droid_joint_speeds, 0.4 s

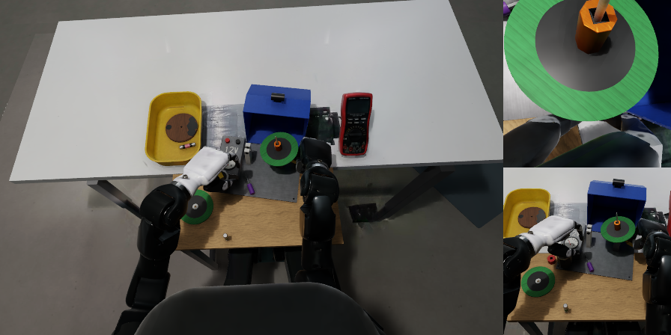R joints -42 11 -15 2 -102 11 55, 531 -115 56, 25 29 -92, 95 -24 18, 0, tips -6 97 165, -6 127 173, -16 96 119, -34 97 119, -51 98 109. L joints -39 14 -7 -19 53 7 -62, 458 55 131, 12 -50 -86, 89 -33 32, 28, tips -14 93 170, -15 146 177, 1 103 122, 22 107 121, 38 109 117. Camera 154 -11 853, 40 3 -91, -2 -100 -5

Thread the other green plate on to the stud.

[0.00, 0.00, 0.00, 0.00, 0.00, 0.00, 0.00, 1.00, 0.000, 0.000, 0.000, 0.000, 0.000, 0.000, 0.000, 0.000, 0.000, 0.000, 0.000, 0.000, 0.000, 0.000, 0.000, 0.12, 0.13, -0.09, -0.34, 0.46, 0.18, -0.19, 0.64, 0.000, 0.000, 0.000, 0.000, 0.000, 0.000, 0.000, 0.000, 0.000, 0.000, 0.000, 0.000, 0.000, 0.000, 0.000]
